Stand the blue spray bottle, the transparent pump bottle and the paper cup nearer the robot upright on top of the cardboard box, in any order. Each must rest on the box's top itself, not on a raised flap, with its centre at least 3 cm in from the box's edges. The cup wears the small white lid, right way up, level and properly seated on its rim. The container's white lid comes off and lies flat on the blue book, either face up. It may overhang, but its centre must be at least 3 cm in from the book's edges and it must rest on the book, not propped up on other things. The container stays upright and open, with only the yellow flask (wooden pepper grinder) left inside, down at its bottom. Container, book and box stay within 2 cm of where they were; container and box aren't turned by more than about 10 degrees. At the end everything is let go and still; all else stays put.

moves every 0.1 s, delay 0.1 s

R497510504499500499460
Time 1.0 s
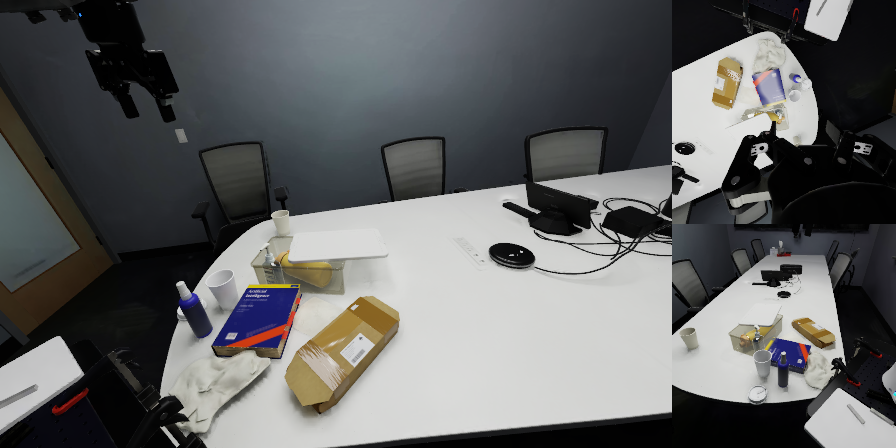C528 R415505371489598516407485533088e367440254

R494519507499500499460
R490532512498500498460
R487540515498500497470
R486543515497501497480
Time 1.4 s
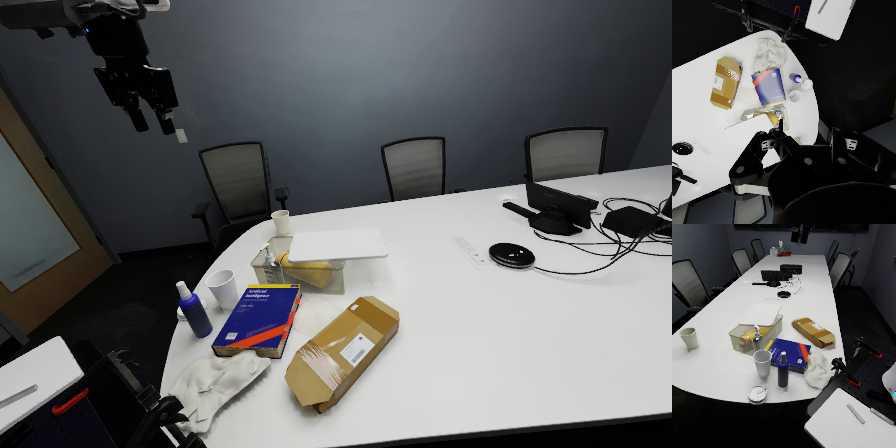C528 R413512374490598514406486533055e367439256

R485544515497501497490
R486543515497501497500
R486543516497501496500
R490532512498501497500
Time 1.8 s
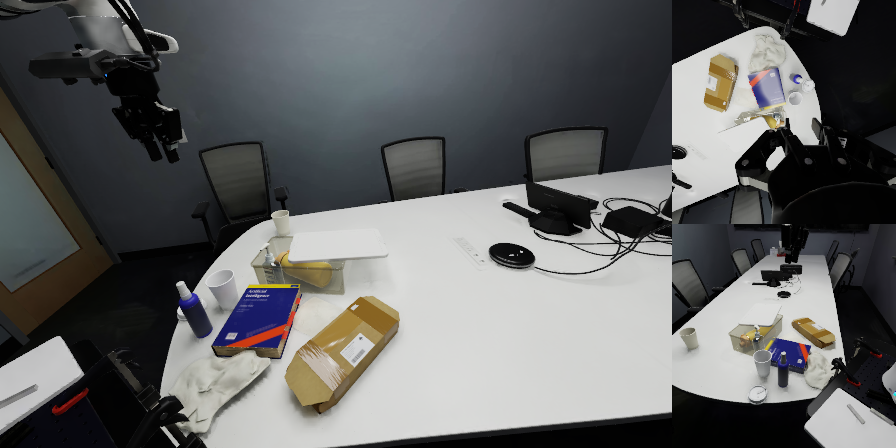C528 R409525378492599512406489533044e368439261

R490532512498501496500
R490534513498501496500
R488539514497501496500
R490531512498501497500
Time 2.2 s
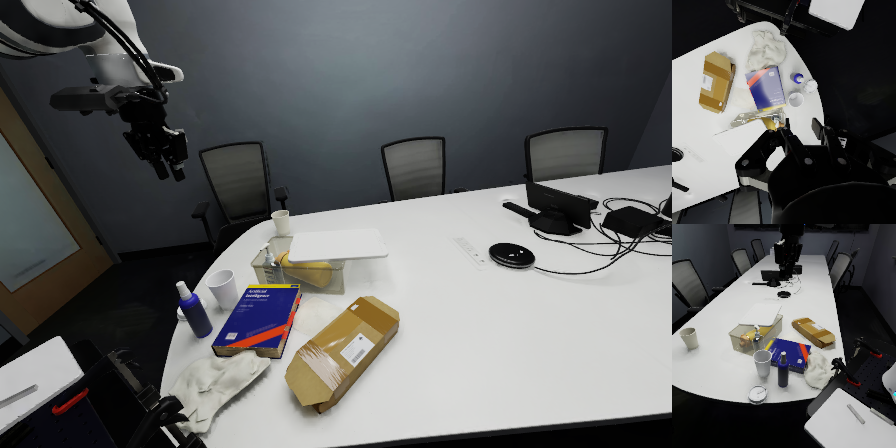C528 R405535382495599510406491533044e370438266

R490533513497501497500
R490535514498501496500
R488540515497501496500
R489532512498501496500
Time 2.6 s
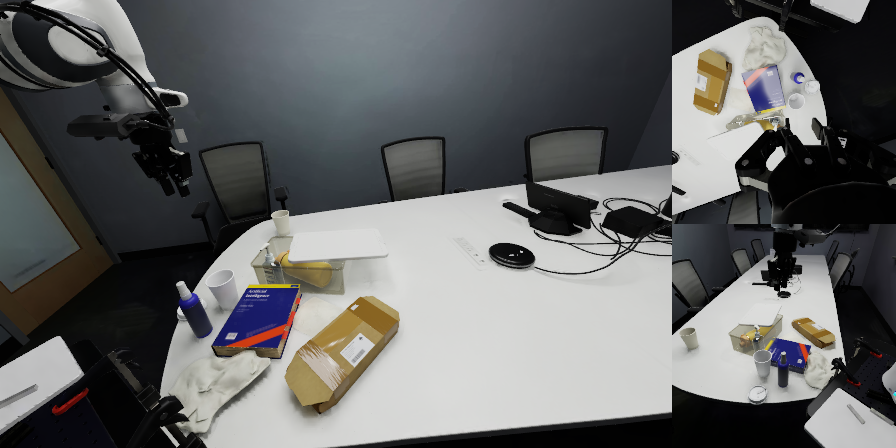C528 R402546386497600508406494533044e372438273

R489534513498501497500
R489535514498501497500
R488539516497501496500
R490532513498501497500
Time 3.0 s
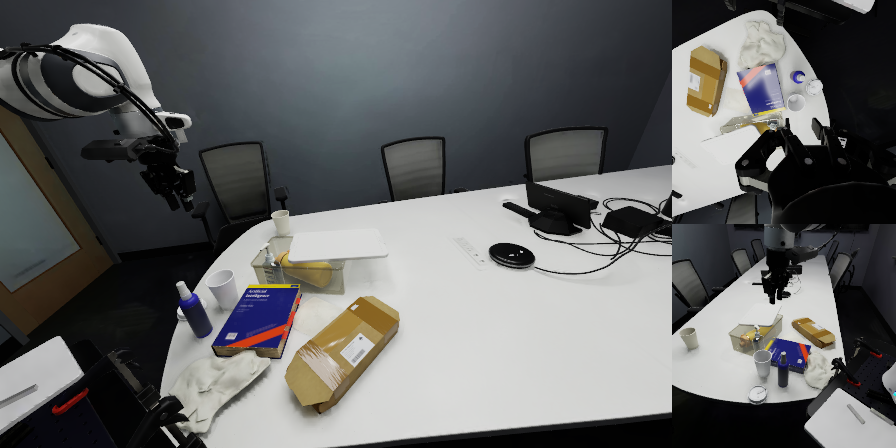C528 R399556389499600506406497533044e374439281

R489534514498501497500
R489535516498501497500
R487539518497501496500
R489531516498501497500
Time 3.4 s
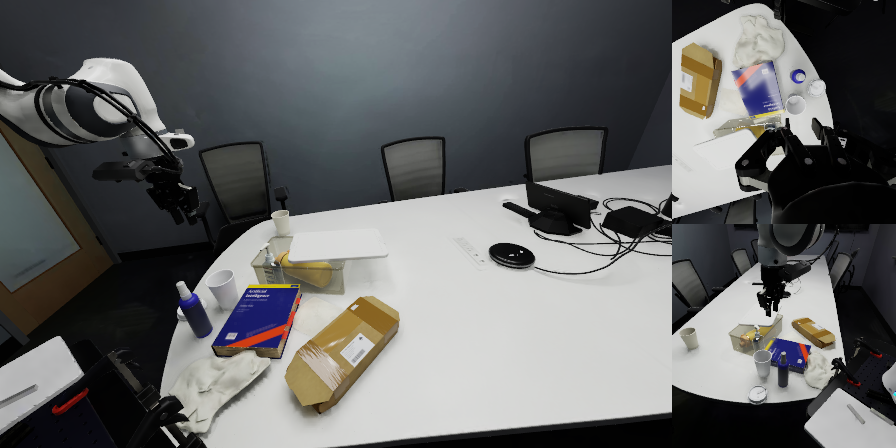C528 R396567392502600504406500533044e377441289

R489532519498501497500
R489534521498501497500
R488538523497501497500
R490531520498501497500
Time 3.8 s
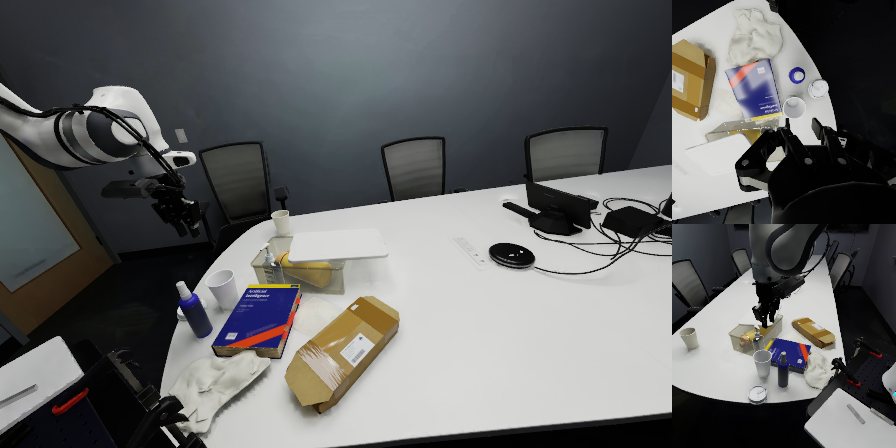C528 R391579396504600502406504533044e380444299

R490533521498501497500
R490535522498501497500
R491533521498501497500
R490536522498501497500
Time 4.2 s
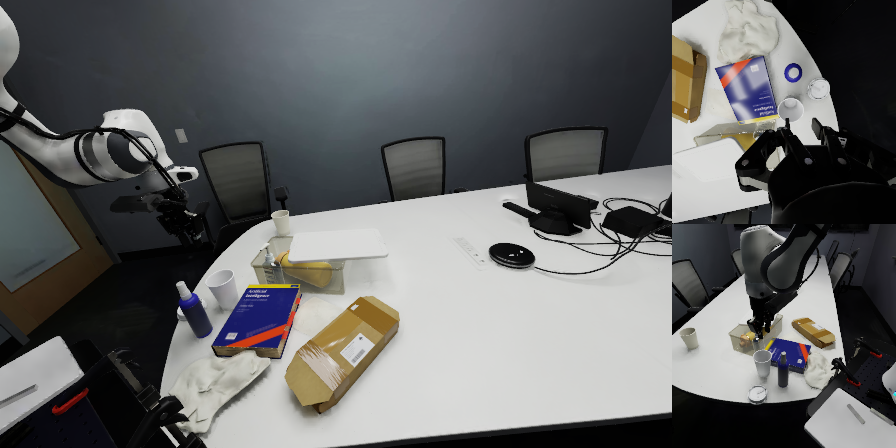C528 R388588399506600500406506533044e382448308

R491538522498501496500
R492537521498501496500
R494536520498501496500
R497532518498501497500
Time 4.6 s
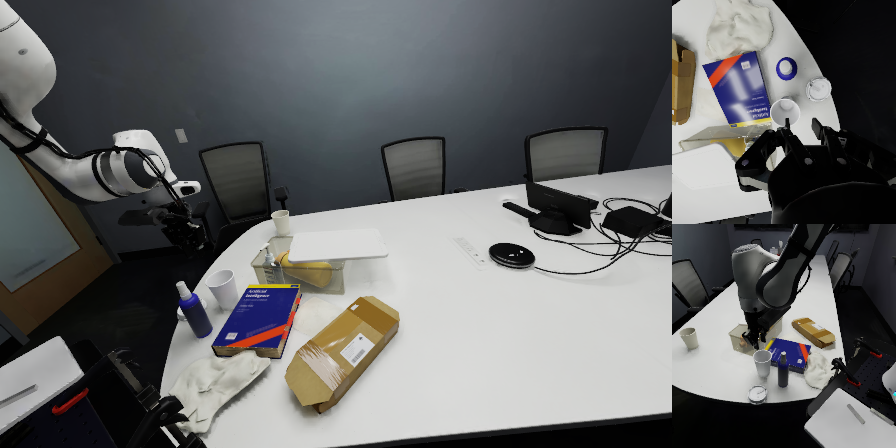C528 R384599403508600498406508533044e382454317

R499528516499501497500
R501524514500501497500
R502521512500501497500
R502517510500501497500
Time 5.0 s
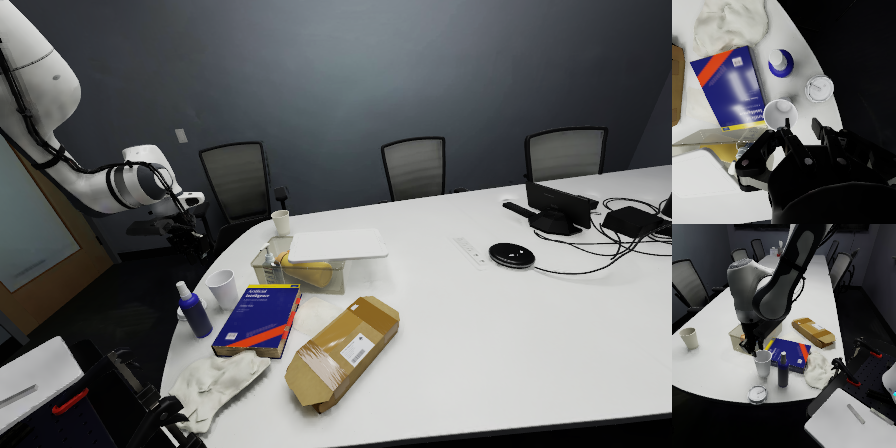C528 R383606405508600496406509533044e383459323

R502515510
R503513509
R503512508
R503509508
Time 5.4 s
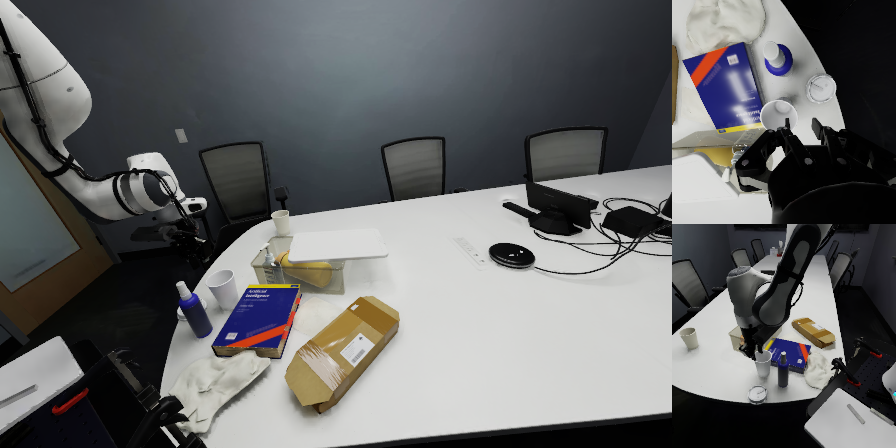C528 R383611405508600496406509533044e383462326

R503508507
R503508507
R503507507
R503508506
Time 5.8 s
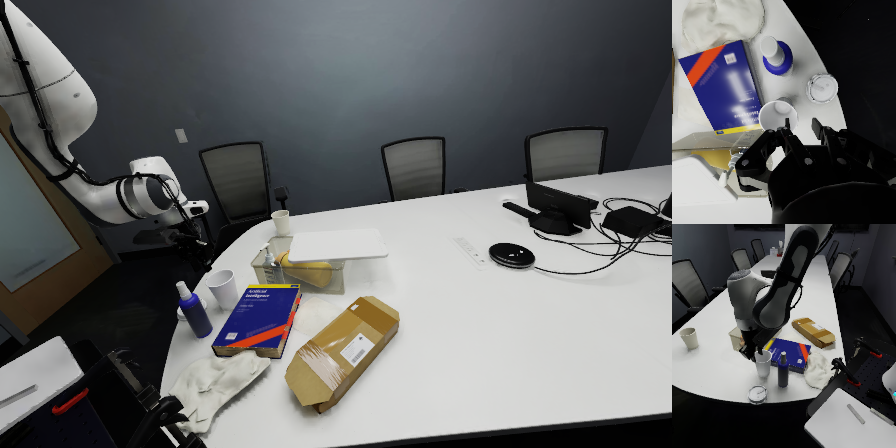C528 R383613405508600496406509533044e383463328

R504509506
R504508506
R503505507
R503503507
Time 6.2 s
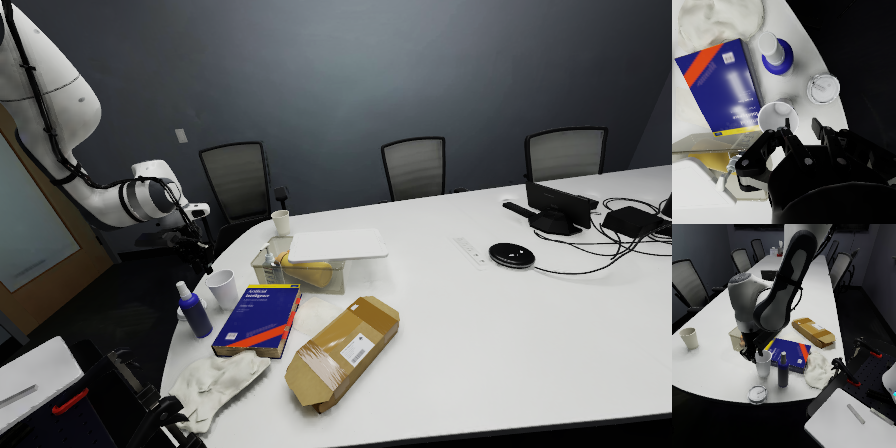C528 R384615405508600496406509533044e383464329

R502501507
R503500506
R503500506
R503501505
R503501505
R503501505
R503501505
R503500506
